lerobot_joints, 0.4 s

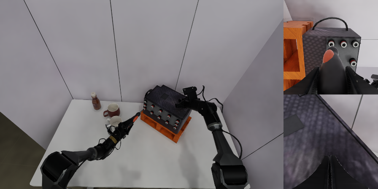R joints 5 99 -98 17 45 -24, 492 -209 265, 71 30 -64, 39 -92 -1, 0. L joints -27 94 -34 10 -60 -97, 377 79 173, 81 -59 3, 0 5 100, 32. Camera -66 8 901, 68 2 -74, 6 -100 3
{"right_j1.pos": 4.8, "right_j2.pos": 99.3, "right_j3.pos": -98.0, "right_j4.pos": 16.9, "right_j5.pos": 45.4, "right_j6.pos": -24.3, "right_grip.pos": 0, "left_j1.pos": -26.7, "left_j2.pos": 94.4, "left_j3.pos": -33.7, "left_j4.pos": 9.9, "left_j5.pos": -59.5, "left_j6.pos": -97.0, "left_grip.pos": 32}

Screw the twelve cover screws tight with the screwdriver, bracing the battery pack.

{"right_j1.pos": 4.7, "right_j2.pos": 99.9, "right_j3.pos": -97.9, "right_j4.pos": 16.8, "right_j5.pos": 46.3, "right_j6.pos": -24.5, "right_grip.pos": 0, "left_j1.pos": -27.4, "left_j2.pos": 95.2, "left_j3.pos": -35.6, "left_j4.pos": 8.5, "left_j5.pos": -58.0, "left_j6.pos": -109.2, "left_grip.pos": 0}
